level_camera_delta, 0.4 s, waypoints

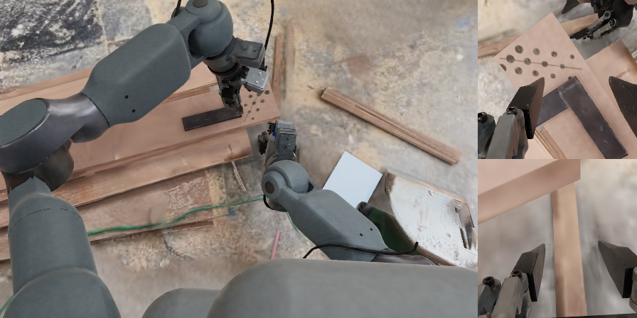R 98 1172 378, 0 79 62, 99 7 -9, 51. L 14 991 403, 25 97 -8, -31 0 -95, 58. Camera 1191, 0 97 25, 100 0 0

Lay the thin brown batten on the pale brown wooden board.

R495508502501500501460 L500500500500500500500
